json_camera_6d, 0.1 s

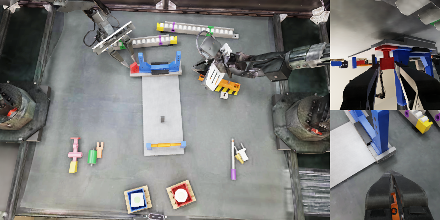R 99 -140 802, -67 -13 73, 44 -86 26, 0. L -115 -161 808, 52 75 41, 75 -63 19, 23. Camera 784, 1 -29 -96
{"right": {"position": [0.099, -0.140, 0.802], "rotation": [-0.593, -0.496, -0.634, 0.442, -0.859, 0.259], "gripper": 0.000}, "left": {"position": [-0.115, -0.161, 0.808], "rotation": [-0.404, -0.207, 0.891, 0.752, -0.630, 0.195], "gripper": 0.023}}

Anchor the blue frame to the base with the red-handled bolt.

{"right": {"position": [0.099, -0.141, 0.802], "rotation": [-0.592, -0.498, -0.633, 0.444, -0.858, 0.260], "gripper": 0.000}, "left": {"position": [-0.115, -0.159, 0.808], "rotation": [-0.490, -0.128, 0.862, 0.613, -0.754, 0.236], "gripper": 0.000}}
